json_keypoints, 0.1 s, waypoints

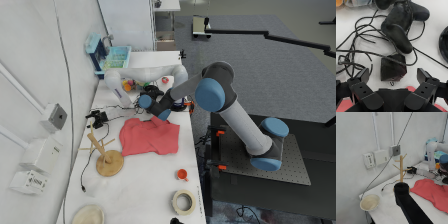R 649 -348 75, 0 -54 -84, -100 0 0, 85. Camera 538 414 1010, -2 -61 -80, -100 3 0
{"arm": {"points": [648.6, -283.2, 176.3, 701.0, -348.0, 75.3, 596.2, -348.2, 75.4]}}

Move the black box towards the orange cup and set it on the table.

{"arm": {"points": [649.0, -288.7, 177.0, 701.4, -353.5, 76.0, 596.7, -353.6, 76.0]}}
